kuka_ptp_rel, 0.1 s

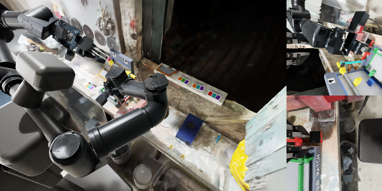R joints 89 -161 -68 -107 14 3 69, 369 30 47, 13 0 -99, 1 100 0, 20. L joints 48 106 77 -137 -61 -43 -4, 351 77 369, 40 -74 -54, 88 47 0, 20. Camera 12 -461 824, 48 41 -77, 65 -76 0

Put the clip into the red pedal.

R: PTP_REL {A1 -0.56, A2 0.43, A3 -0.53, A4 -0.82, A5 -0.65, A6 0.14, A7 0.82}
R: GRIP(21.5)
L: GRIP(20.6)
